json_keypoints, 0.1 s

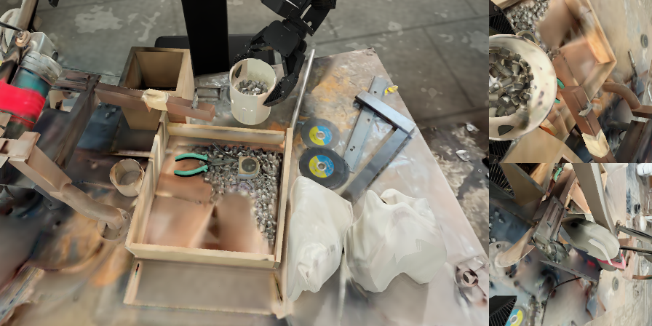R 274 -329 243, 79 23 -56, 28 -96 2, 108. L 395 131 150, 51 -57 -64, -75 -66 -1, 95. Camera 861 120 747, -45 1 -89, 1 100 0
{"right": {"points": [178.1, -355.6, 310.8, 255.4, -267.2, 242.2, 291.6, -389.9, 244.3]}, "left": {"points": [333.2, 200.0, 226.7, 351.9, 93.2, 149.6, 437.8, 169.6, 150.2]}}

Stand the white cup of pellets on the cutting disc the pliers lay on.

{"left": {"points": [282.5, 196.1, 205.2, 304.6, 94.6, 127.8, 378.9, 157.6, 127.9]}}
